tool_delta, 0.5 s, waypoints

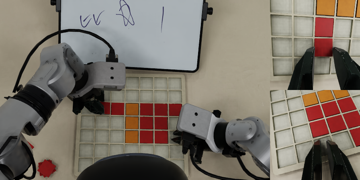R 97 850 261, -69 70 19, 26 -1 97, 8. L -54 841 324, 38 92 -11, 3 -13 -99, 24. Camera 864, 2 92 39, 100 -2 0

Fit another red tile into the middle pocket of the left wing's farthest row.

R497497501502498502499 L500500500500500500515
